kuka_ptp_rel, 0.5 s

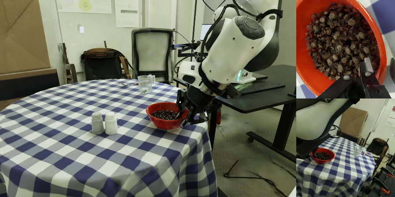R joints 54 45 -17 -99 -19 126 44, 525 303 52, 9 -49 -86, -15 85 -50, 26. Camera 851 763 347, -38 -85 -37, -91 41 0

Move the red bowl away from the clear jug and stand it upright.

PTP_REL {A1 1.34, A2 -3.66, A3 0.02, A4 1.57, A5 0.45, A6 -5.67, A7 -0.69}
GRIP(29.2)
